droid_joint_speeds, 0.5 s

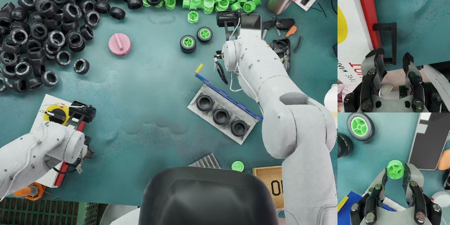R joints 9 -97 -82 -48 83 8 23, 580 -128 59, 34 4 -94, 14 -99 0, 30. L joints 61 -22 -32 -120 24 32 -68, 247 293 84, 0 0 -100, -27 -96 0, 33. Camera 167 31 1299, 17 1 -99, 7 -100 0

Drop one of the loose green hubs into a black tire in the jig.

[0.73, 0.11, 0.31, -1.09, 0.65, 0.58, -0.55, 1.00, 0.00, 0.00, 0.00, 0.00, 0.00, 0.00, 0.00, 0.71]
